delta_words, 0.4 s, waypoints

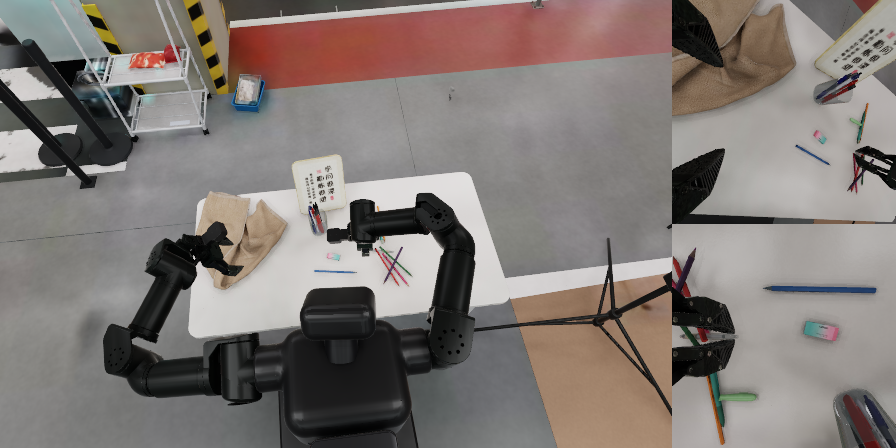R 80 1370 635, 7 98 16, -1 -16 99, 9. L -364 1269 566, 50 82 28, 47 0 -88, 95. Camera 1437, -2 88 48, 100 2 0

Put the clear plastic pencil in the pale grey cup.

R left 71 up 111 away 29 tipaway 4 cw 10 tipleft 23 close 9 L right 0
